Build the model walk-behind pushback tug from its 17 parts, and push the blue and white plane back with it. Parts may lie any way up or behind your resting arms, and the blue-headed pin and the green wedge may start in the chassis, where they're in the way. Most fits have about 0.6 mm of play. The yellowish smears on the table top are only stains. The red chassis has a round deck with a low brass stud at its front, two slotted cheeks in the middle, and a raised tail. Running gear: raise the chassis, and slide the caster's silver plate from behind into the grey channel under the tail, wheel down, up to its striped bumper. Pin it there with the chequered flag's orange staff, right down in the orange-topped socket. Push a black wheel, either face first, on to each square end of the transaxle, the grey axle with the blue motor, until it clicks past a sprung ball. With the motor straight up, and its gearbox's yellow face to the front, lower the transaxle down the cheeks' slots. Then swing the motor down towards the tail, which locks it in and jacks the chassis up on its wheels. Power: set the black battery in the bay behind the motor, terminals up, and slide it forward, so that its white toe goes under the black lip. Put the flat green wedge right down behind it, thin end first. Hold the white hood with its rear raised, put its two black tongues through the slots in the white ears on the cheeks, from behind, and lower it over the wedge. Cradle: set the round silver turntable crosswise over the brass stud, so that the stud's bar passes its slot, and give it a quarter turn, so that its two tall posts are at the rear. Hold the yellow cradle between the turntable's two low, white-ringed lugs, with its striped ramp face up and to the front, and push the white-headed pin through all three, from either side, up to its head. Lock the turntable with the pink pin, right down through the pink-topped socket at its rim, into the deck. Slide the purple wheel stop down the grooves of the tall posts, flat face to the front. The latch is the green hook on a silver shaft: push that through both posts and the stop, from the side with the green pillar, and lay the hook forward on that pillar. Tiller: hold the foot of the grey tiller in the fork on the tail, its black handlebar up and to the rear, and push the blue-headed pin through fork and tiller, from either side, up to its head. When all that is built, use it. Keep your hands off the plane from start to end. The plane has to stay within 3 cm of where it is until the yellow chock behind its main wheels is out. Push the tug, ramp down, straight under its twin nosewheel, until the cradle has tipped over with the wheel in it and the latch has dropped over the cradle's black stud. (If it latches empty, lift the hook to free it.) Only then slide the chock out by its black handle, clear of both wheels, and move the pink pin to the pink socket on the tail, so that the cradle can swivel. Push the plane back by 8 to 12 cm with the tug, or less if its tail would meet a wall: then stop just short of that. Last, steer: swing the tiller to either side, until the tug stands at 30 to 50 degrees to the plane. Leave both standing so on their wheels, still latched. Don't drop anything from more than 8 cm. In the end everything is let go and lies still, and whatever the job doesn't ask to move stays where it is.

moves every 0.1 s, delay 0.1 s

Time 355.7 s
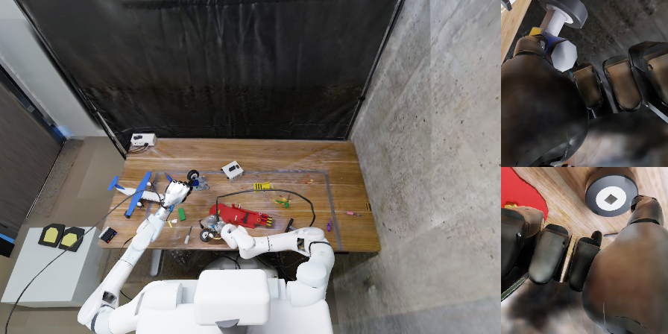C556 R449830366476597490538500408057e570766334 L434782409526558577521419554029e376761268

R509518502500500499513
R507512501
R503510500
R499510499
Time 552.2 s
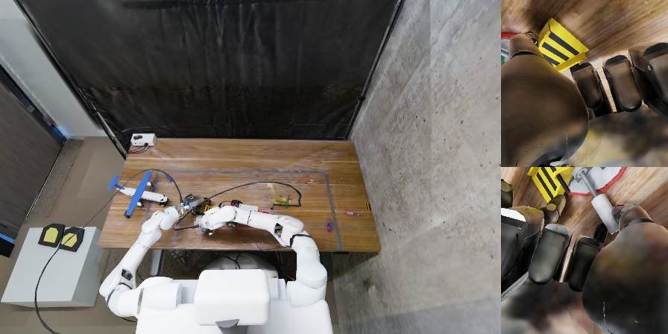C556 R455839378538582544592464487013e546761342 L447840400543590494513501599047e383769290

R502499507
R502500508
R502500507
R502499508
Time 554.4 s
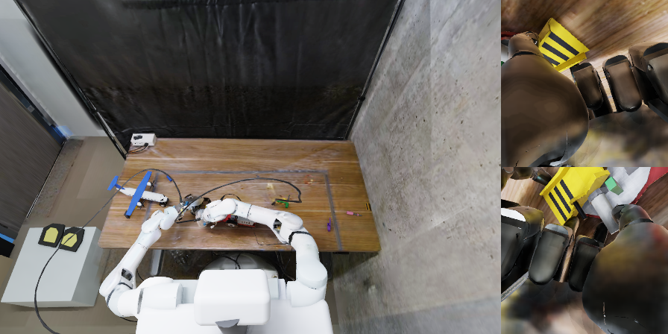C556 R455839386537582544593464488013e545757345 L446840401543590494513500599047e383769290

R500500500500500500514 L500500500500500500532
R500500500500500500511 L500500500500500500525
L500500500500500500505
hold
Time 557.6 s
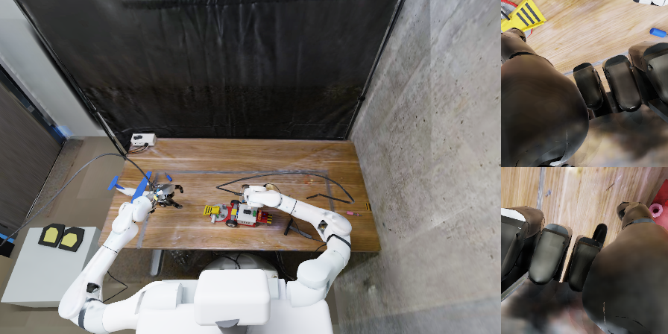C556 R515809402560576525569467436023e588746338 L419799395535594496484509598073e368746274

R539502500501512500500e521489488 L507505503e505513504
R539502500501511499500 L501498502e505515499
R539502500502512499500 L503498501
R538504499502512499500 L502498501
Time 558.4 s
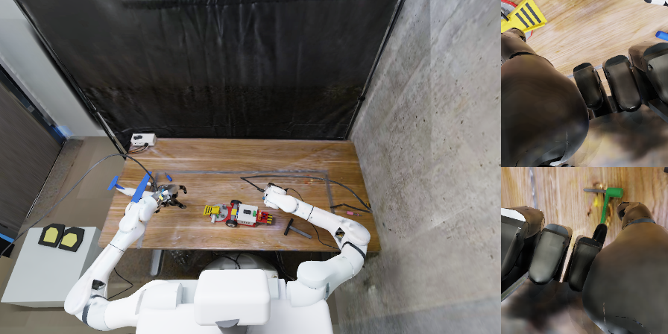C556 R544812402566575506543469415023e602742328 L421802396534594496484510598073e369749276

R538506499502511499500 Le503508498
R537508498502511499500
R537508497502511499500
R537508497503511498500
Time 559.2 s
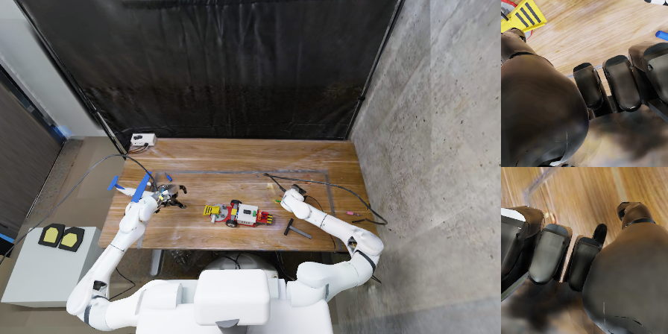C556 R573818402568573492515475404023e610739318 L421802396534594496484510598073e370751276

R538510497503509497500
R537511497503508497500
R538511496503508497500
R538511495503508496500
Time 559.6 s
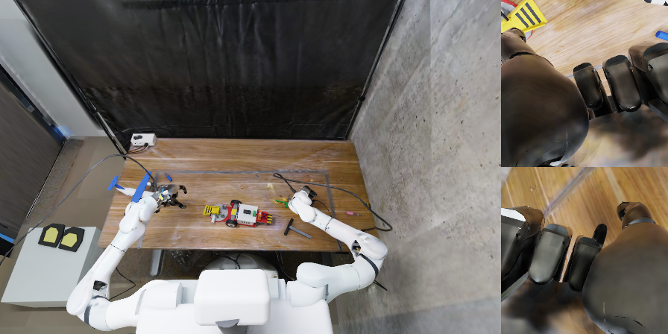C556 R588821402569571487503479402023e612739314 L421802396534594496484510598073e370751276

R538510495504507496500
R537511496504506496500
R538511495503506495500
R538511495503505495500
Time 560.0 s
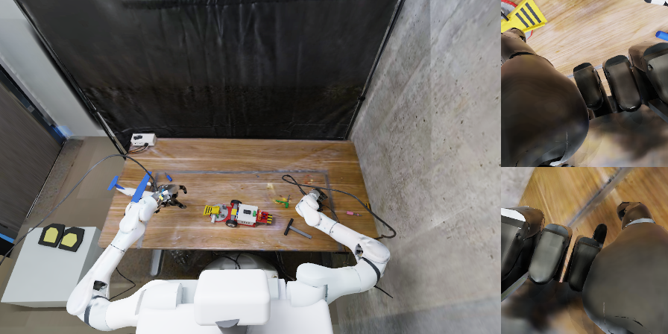C556 R602825402571568484492486401023e614739310 L421802396534594496484510598073e370751276

R537512495504504494500
R535511495503504494500
R533513494502503494500
R532512496503502494500
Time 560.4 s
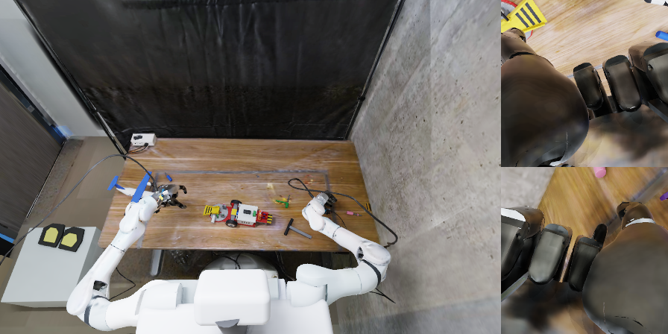C556 R617829401575564484486492401023e614740308 L421802396534594496484510598073e370751276

R529512495503502495500
R517509495501501497500
R513506497501500497500
R513505499502500497500
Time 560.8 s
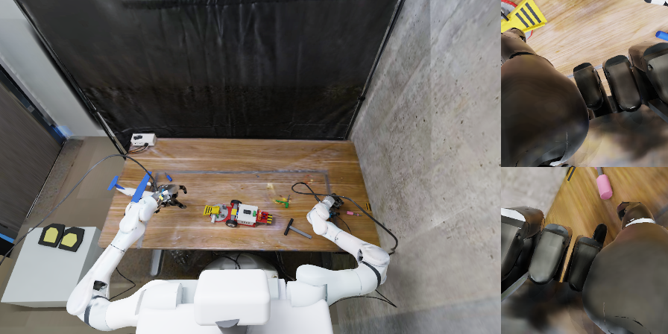C556 R626832400579560484483496401023e614742306 L421802396534594496484510598073e370751276

R514506498501501497500
R510506498
R507504500501500498500
R507503500
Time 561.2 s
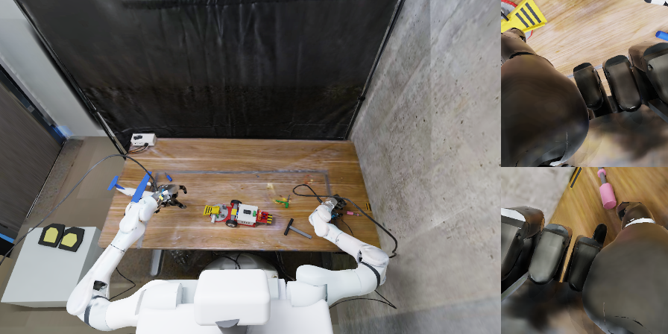C556 R631834400581557485482498402023e614743306 L421802396534594496484510598073e370751276

R506504499
R507504499501500499500
R508503499501500498500
R505503499
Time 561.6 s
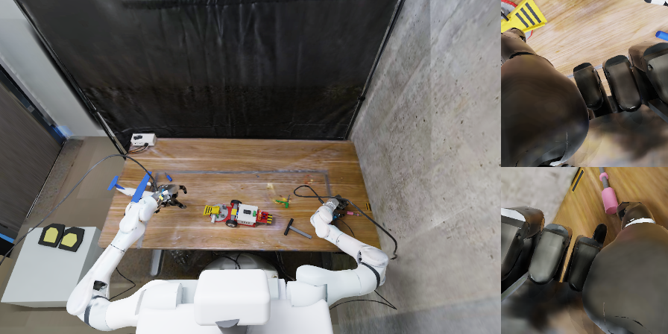C556 R634835399581556485482500402023e614743306 L421802396534594496484510598073e370751276

hold
hold
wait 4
R507502505500501500505
R513504509500502500505
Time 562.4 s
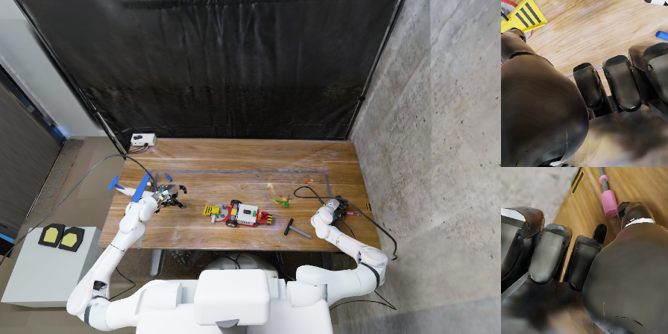C556 R635836400582555485482500402024e613744306 L421802396534594496484510598073e370751276

R514504510
R507500508
R506502503
R507503501
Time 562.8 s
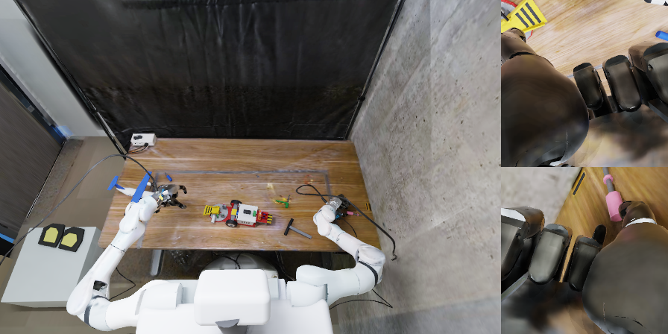C556 R639837402582555484481500402027e612745308 L421802396534594496484510598073e370751276

R508504500
R505503499
R504503499
R505504499
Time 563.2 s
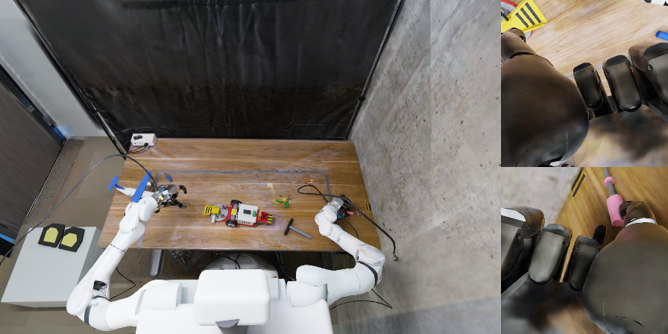C556 R642839402582555484481500402027e612746308 L421802396534594496484510598073e370751276

R506504498
R505504498
R503503499
hold
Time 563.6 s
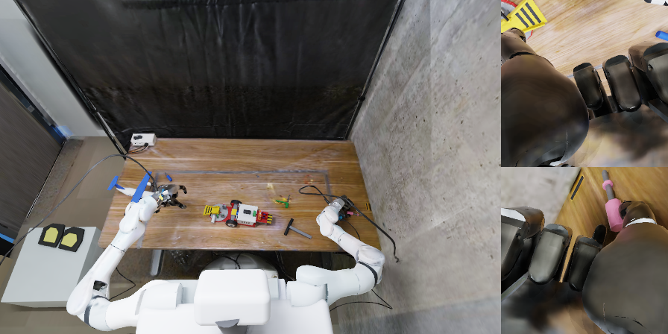C556 R644840402582555484481500402027e612746307 L421802396534594496484510598073e370751276

hold
hold
R500500500500501500472
R500500500500501500472
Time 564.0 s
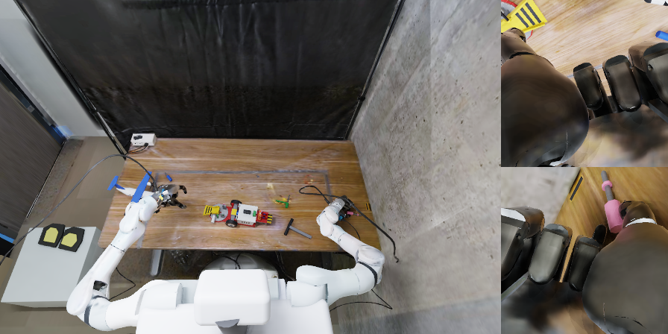C556 R644840402582555484481500402021e612746307 L421802396534594496484510598073e370751276

R500500500500500500488
R500499500500500500488
R500499500500500500488
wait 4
R499485500
R499470500
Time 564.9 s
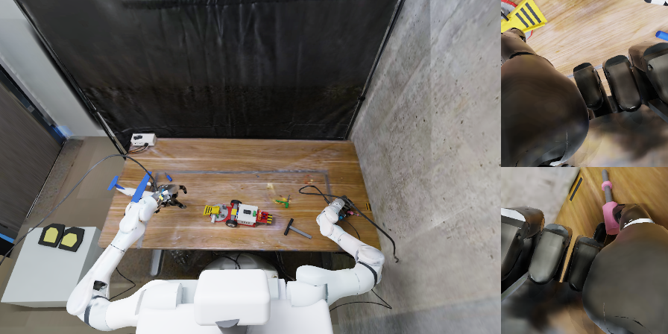C556 R644840401582555483480500402015e612745307 L421802396534594496484510598073e370751276

R487460504501499504490
R475457506501498507490
R462460507501497509490
R457462507501496510490
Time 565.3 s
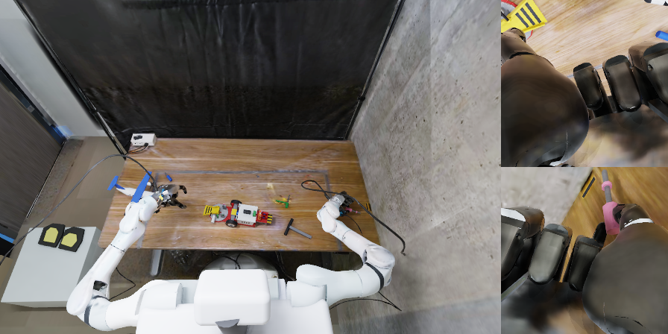C556 R636827401578561484482497402015e616737304 L421802396534594496484510598073e370751276

R459471506501496510490
R465476506501497509490
R467481504500497508490
R466482505500497508490
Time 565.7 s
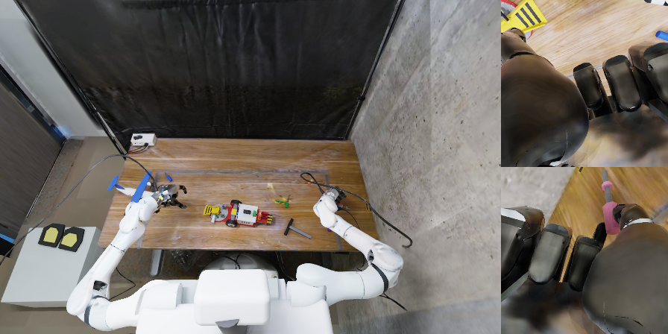C556 R621817402569571487487495401015e618730302 L421802396534594496484510598073e370751276

R466483505500497508490
R466483505501497508490
R465484505501497508490
R464485505500497509490
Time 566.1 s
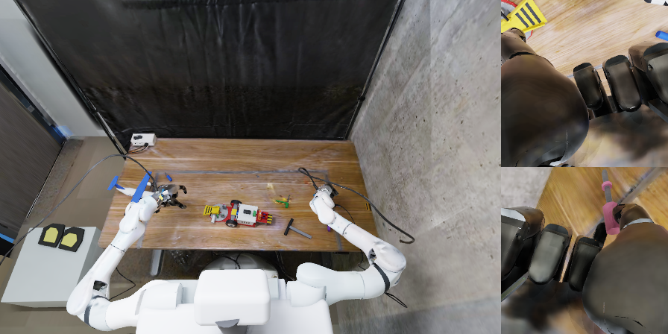C556 R607811403561578489491493401015e619727302 L421802396534594496484510598073e370751276

R464486505500497509490
R464486506501497509490
R463488505500497509490
R463488505500497509490e498506505
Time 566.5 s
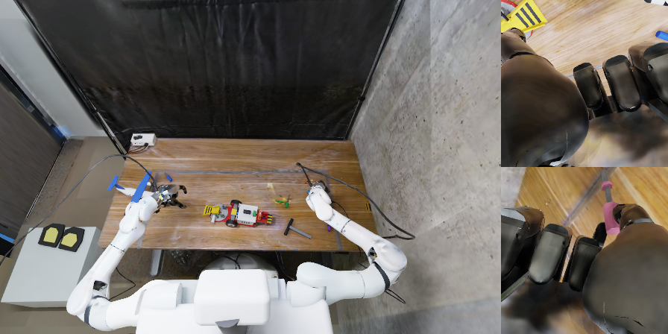C556 R593807403551585489496490401015e619726303 L421802396534594496484510598073e370751276

R462488506501497509490e497507506
R462493503500497509490
R462495501499497509490
R462492504500497509490
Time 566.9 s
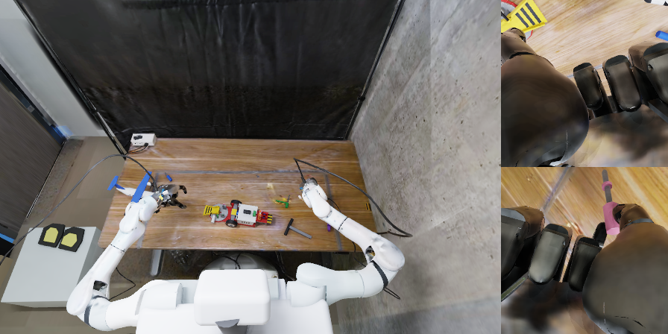C556 R578803404541591490501489401015e618728306 L421802396534594496484510598073e370751276

R462491505500497509490
R461492505500497509490
R461492505501497509490
R461493505501496509490
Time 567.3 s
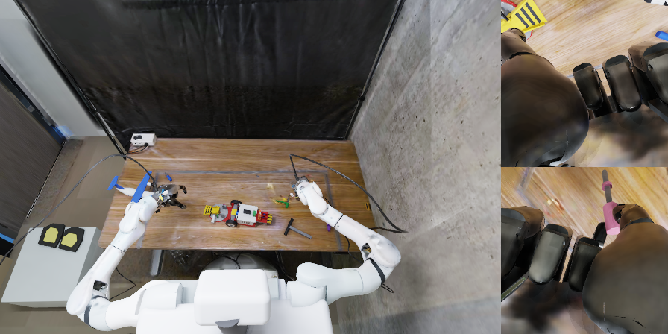C556 R564801405530595491505489401015e616730309 L421802396534594496484510598073e370751276

R461493504500496509490e493515509
R461494504500497510490e492518509
R461498503499498510490
R462500502499497510490
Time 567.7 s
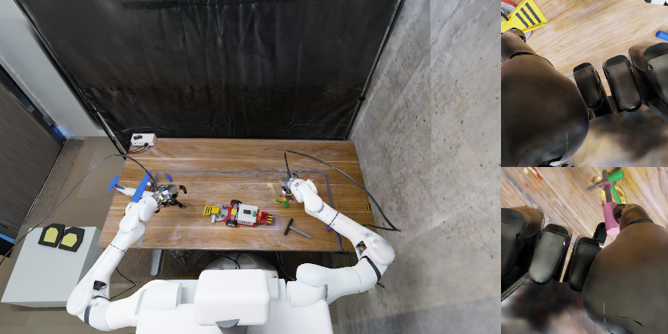C556 R549798406518598492512490401015e614735313 L421802396534594496484510598073e370751276

R462498503499497510490
R463498504500497509490
R462499504500497509490
R461499503499498510490
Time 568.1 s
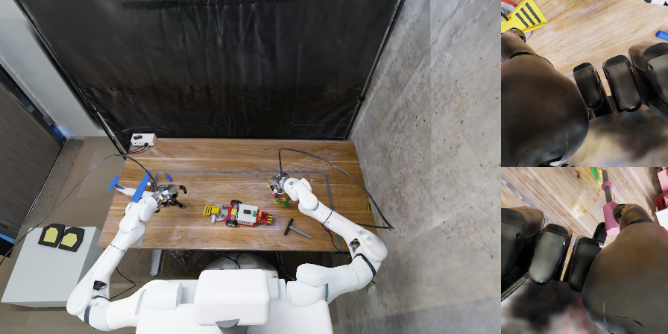C556 R534797406505599491517490402015e610740317 L421802396534594496484510598073e370751276

R462500503499498510490
R462501503500497509490
R462502503500497509490
R461504502499497510490
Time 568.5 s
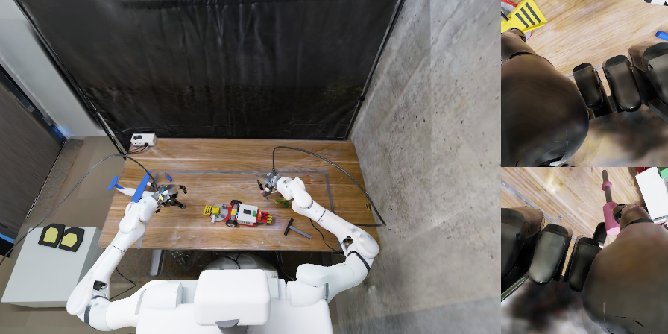C556 R519797407493599490522492403015e606745321 L421802396534594496484510598073e370751276

R461505502498497510490
R462506502499497509490e482521508
R461506502499497509490e482521507
R461506501499497510490
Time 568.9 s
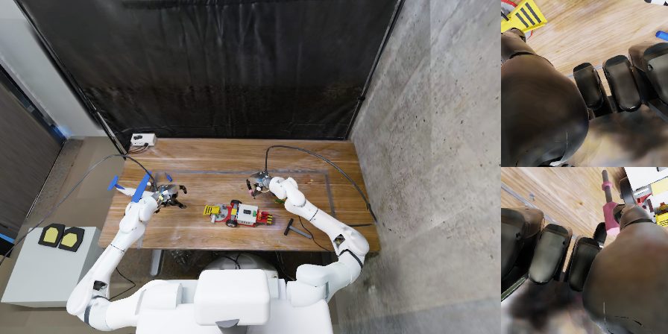C556 R504798408481597489527494404015e600751324 L421802396534594496484510598073e370751276

R462507502499498510490
R463510502499498509490
R463511501498497509490
R463513501498497509490
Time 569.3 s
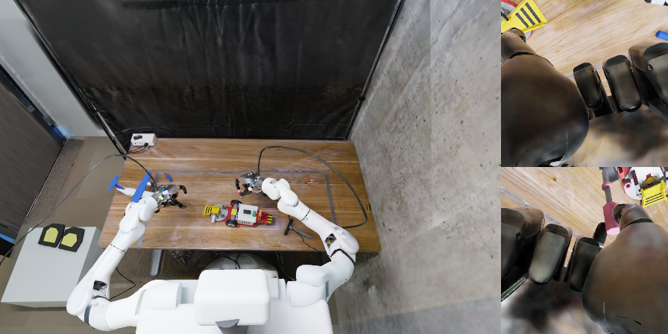C556 R489800409469594487531497405015e593757326 L421802396534594496484510598073e370751276

R465515502499498509490
R469515500499498507490
R474517499498498506490
R478517500499498505490
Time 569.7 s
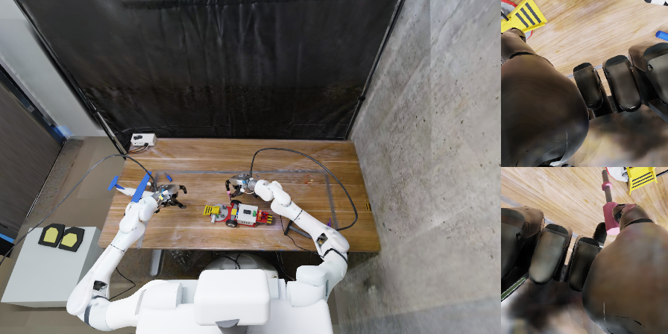C556 R477804409459590485535500406015e587763328 L421802396534594496484510598073e370751276

R483517500499499504490
R487514500499499503490
R492512500
R497512500
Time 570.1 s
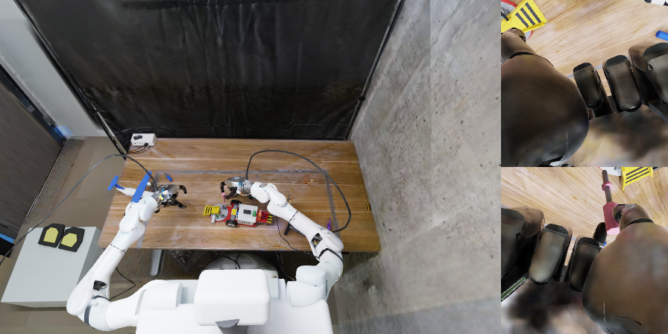C556 R470809409455588483536501407015e582765328 L421802396534594496484510598073e370751276

R499511500
R500511500
R499510500
R499510499
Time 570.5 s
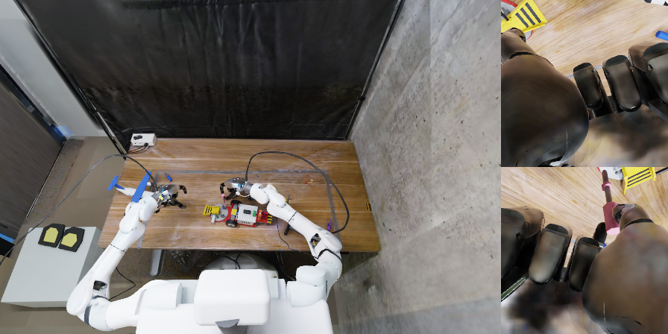C556 R470813409455587483537501407015e581766328 L421802396534594496484510598073e370751276

R499510499
R499507499
R500504500
hold
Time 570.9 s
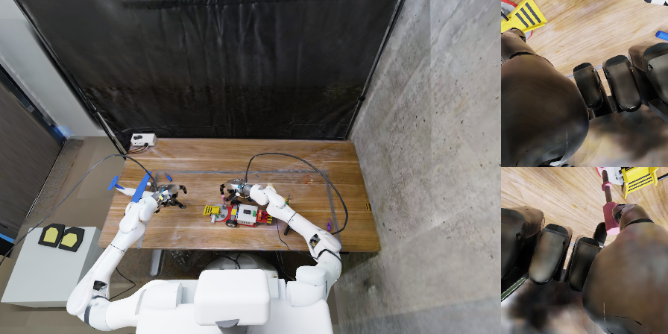C556 R470815409455587483537500407015e581767327 L421802396534594496484510598073e370751276

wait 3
R499502499502500501490
R498504498504499501490
R498506496504499500490
R498506496505499500490
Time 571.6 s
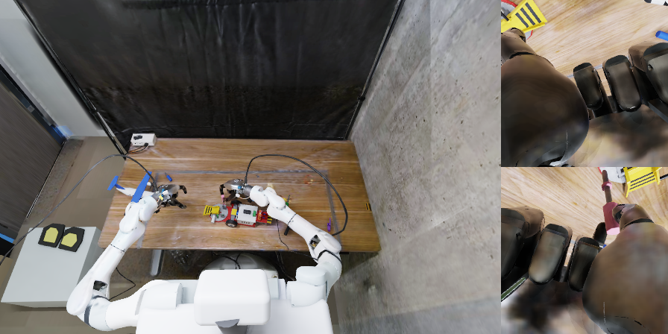C556 R469816409454588486537504407015e581768327 L421802396534594496484510598073e370751276

R499506497503499500490
R500508497
R501507499
R500506500
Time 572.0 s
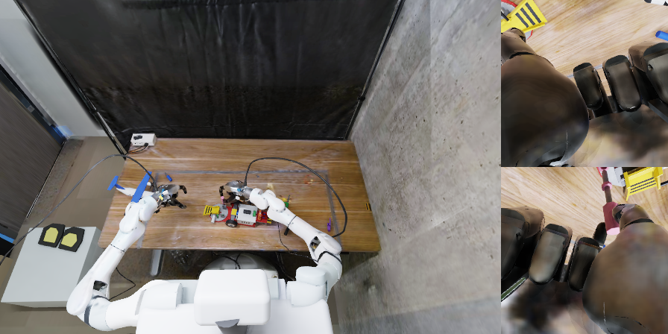C556 R469818409454588488538508408015e581768325 L421802396534594496484510598073e370751276

R500505499
R500505499
R500506500
R500507500
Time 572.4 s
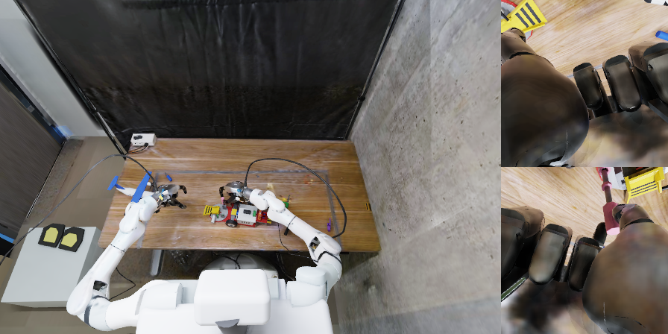C556 R469820408454588488538508408015e581769325 L421802396534594496484510598073e370751276

R500507500
R501508500
R501507500
R501505500
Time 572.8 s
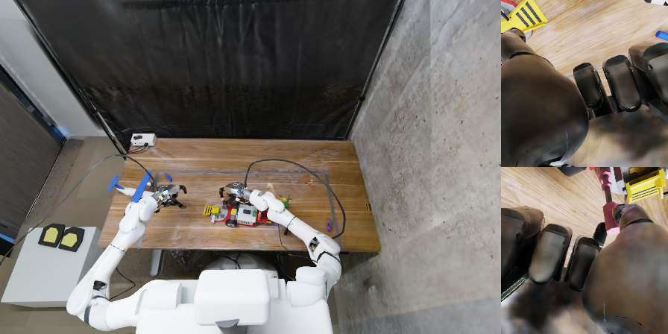C556 R469822408454588488538508408015e580769325 L421802396534594496484510598073e370751276

R501502500
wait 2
R501501500
R501502499
R501503499
R501504499
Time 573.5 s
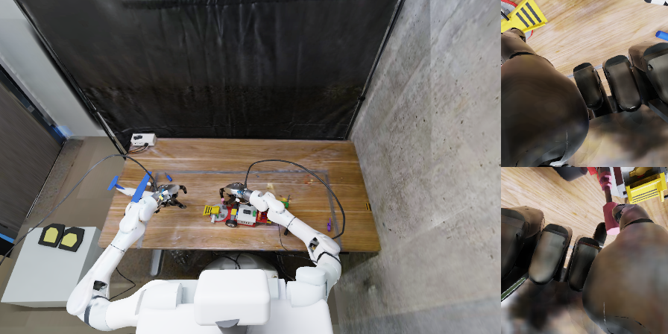C556 R469823408454588488538508408015e580770325 L421802396534594496484510598073e370751276

R501505500
R501506500
R501506500
R501505500
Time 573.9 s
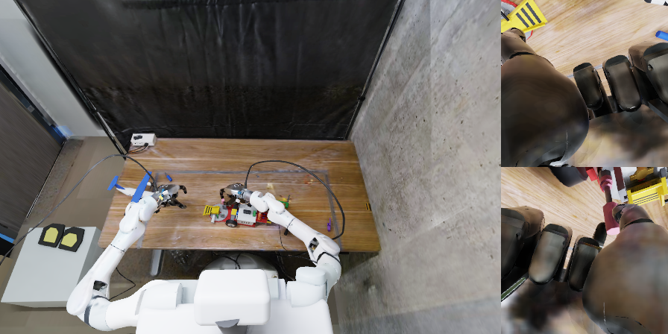C556 R469825408454588488538508408015e580770325 L421802396534594496484510598073e370751276

R500503500
R501503500
R501503500
R501503500
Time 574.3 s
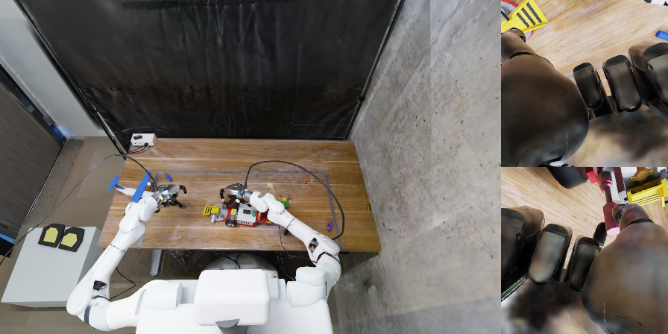C556 R469825408454588488538508408015e580770325 L421802396534594496484510598073e370751276

R501503500
R502503500
R502503500
R502502500
R502502500
R502502500
R502502500500500500523
R502502500500500500523
R502502500499500500516
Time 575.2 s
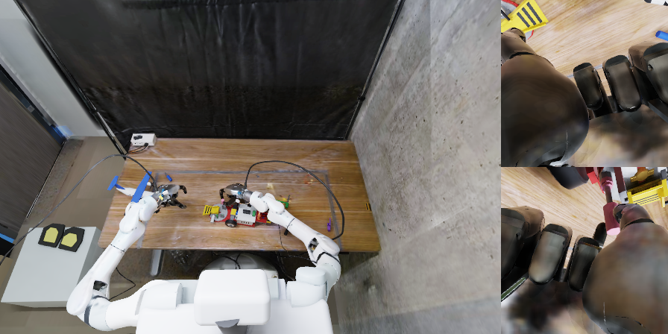C556 R469826408454588488538508408023e580770325 L421802396534594496484510598074e370751276

R498498499
R497496500
R497496501
R498497501
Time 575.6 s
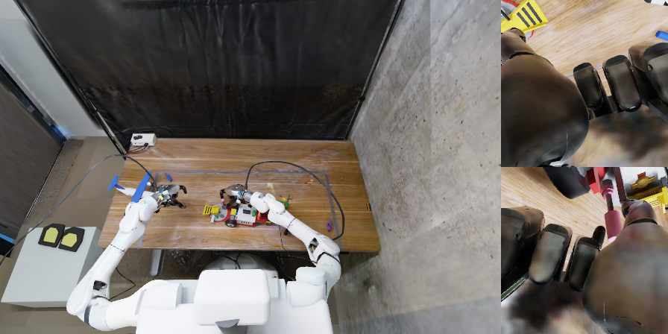C556 R470827408454588488538507408032e580770325 L421802396534594496484510598074e370751276

R499498501
hold
R502496501
R503494501
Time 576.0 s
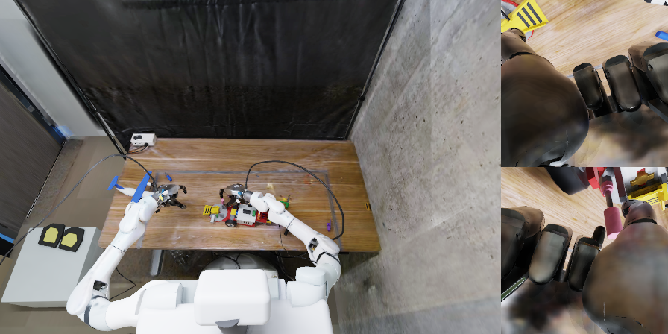C556 R469826408454588488538507408032e580770325 L421802396534594496484510598074e370751276

R506489501
R508485502
R510474500501501501500
R512464498501502502500
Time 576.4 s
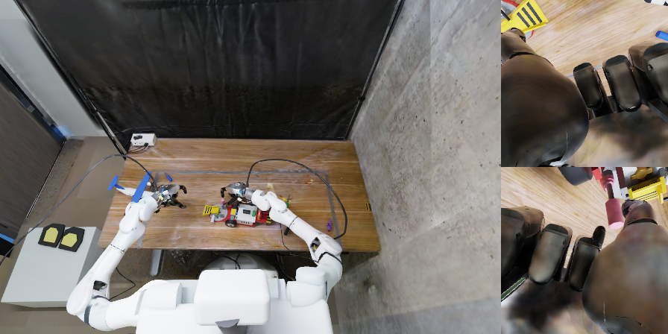C556 R471821409453588488538507408032e583769324 L421802396534594496484510598074e370751276

R505456487502505507500
R497453478503508510500
R496454476503509512500
R501455482503511513500
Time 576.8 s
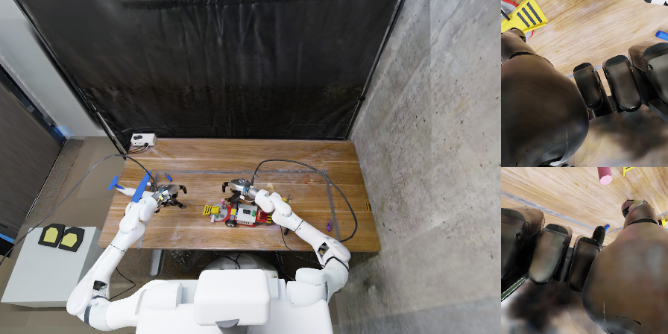C556 R473802405443582496528514405032e589768318 L421802396534594496484510598074e370751276

R512460493503514513500
R516464497503514512500
R523470502503515510500
R527472505503515510500
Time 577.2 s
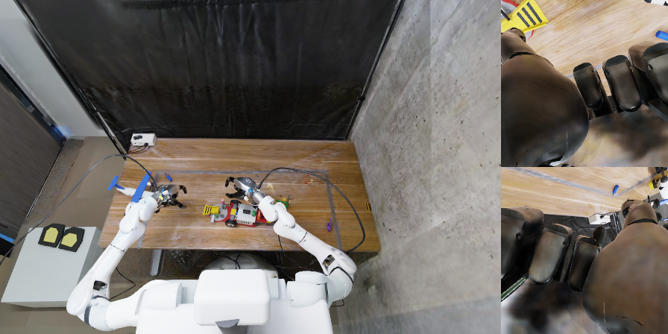C556 R478785405431571512506522403032e594771308 L421802396534594496484510598074e370751276

R530478506503514509500
R531484506502514507500e498511474
R525490504501511505500e496510479
R525491503501511506500
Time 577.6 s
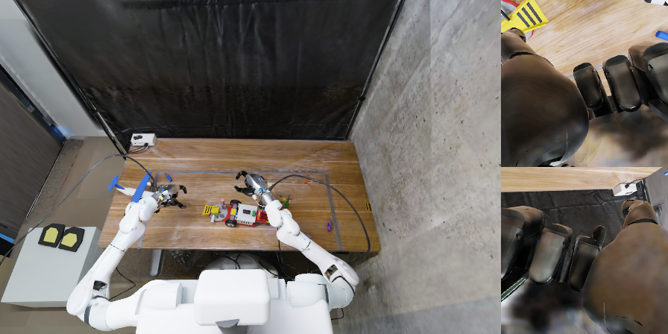C556 R489776409427562529484526405032e595774299 L421802396534594496484510598074e370751276

R530492506501512506500
R529493505501511505500
R530495504501511504500
R533496504500512504500
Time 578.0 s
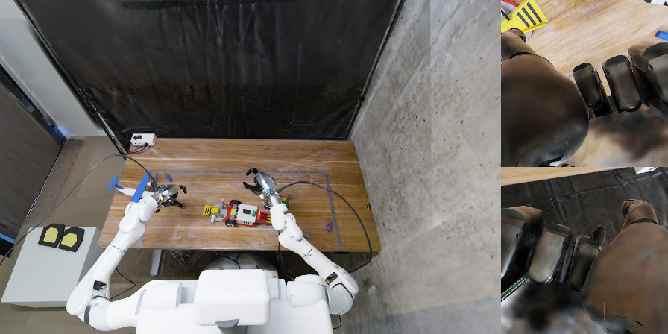C556 R501772412429556542467526409032e594777292 L421802396534594496484510598074e370751276

R534498504500512504500
R534499503501512504500
R535501502500512503500
R536502501500512503500
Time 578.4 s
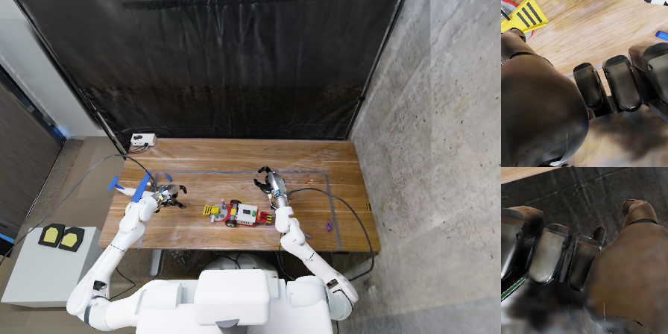C556 R515770415434552555450525417032e592779286 L421802396534594496484510598074e370751276

R521500500501507502500e492507487
R522504499500508502500e491507486
R529506499499510502500
R537506499500512502500
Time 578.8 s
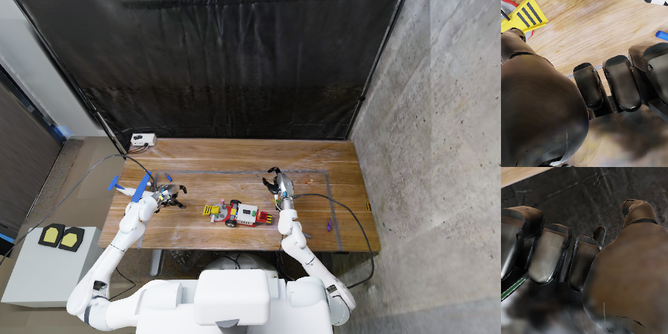C556 R526771416441550563439524424032e590781281 L421802396534594496484510598074e370751276

R522503499500507502500
R522506497499507501500
R529507497500510501500
R537508496500512501500
